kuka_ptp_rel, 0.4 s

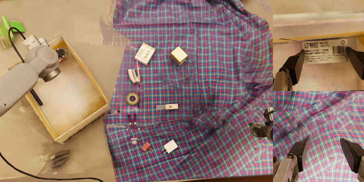R joints 20 -9 -97 123 94 -26 25, 283 -375 151, 31 3 -95, 8 -100 0, 52. L joints 8 -45 59 -71 -132 7 -45, 556 333 29, 32 9 -94, 56 -82 11, 64. Camera 146 28 1238, 23 0 -97, -1 -100 0

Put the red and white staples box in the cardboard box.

R: GRIP(51.6)
L: PTP_REL {A1 0.34, A2 -0.70, A3 0.11, A4 0.88, A5 0.13, A6 -0.54, A7 0.07}
L: GRIP(79.1)
